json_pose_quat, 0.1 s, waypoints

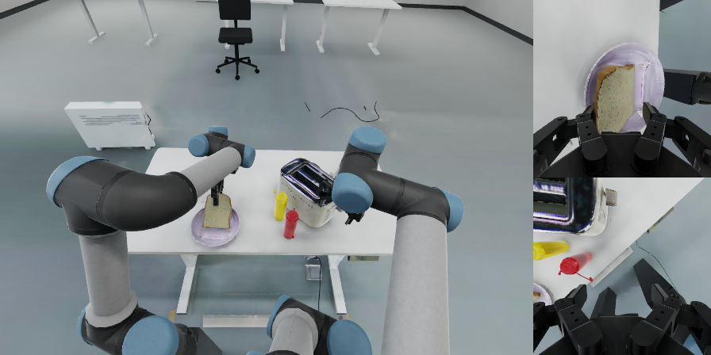R 327 -241 301, -1 1 -100, -66 -75 0, 85. L 507 169 104, -52 3 -85, -85 4 52, 59. Camera -79 -17 910, 67 -2 -75, 1 -100 3
{"right": {"position": [0.327, -0.241, 0.301], "rotation": [0.004, -0.936, 0.351, 0.005], "gripper": 0.085}, "left": {"position": [0.507, 0.169, 0.104], "rotation": [0.185, 0.665, -0.696, -0.196], "gripper": 0.059}}

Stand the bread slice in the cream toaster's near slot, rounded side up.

{"left": {"position": [0.473, 0.169, 0.126], "rotation": [0.184, 0.665, -0.697, -0.195]}}
